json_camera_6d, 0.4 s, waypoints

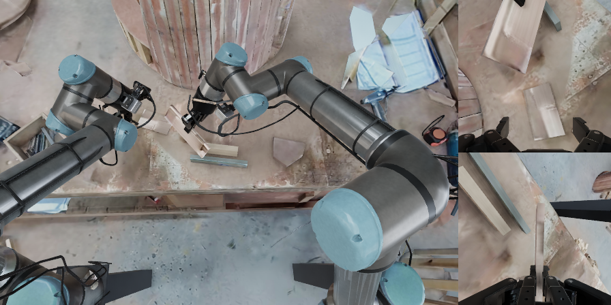R -131 -80 916, -46 54 70, -57 43 -70, 10. L -295 -141 964, 26 20 95, -55 84 -3, 88. Camera 985, 2 -36 -93
{"right": {"position": [-0.131, -0.080, 0.916], "rotation": [0.681, 0.725, -0.106, -0.567, 0.430, -0.703], "gripper": 0.010}, "left": {"position": [-0.295, -0.141, 0.964], "rotation": [0.798, 0.510, -0.322, -0.546, 0.837, -0.028], "gripper": 0.088}}

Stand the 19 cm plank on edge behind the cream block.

{"right": {"position": [-0.028, -0.088, 0.957], "rotation": [0.987, 0.161, -0.012, -0.154, 0.915, -0.373], "gripper": 0.000}, "left": {"position": [-0.329, -0.150, 1.048], "rotation": [0.952, 0.293, -0.090, -0.306, 0.883, -0.356], "gripper": 0.088}}
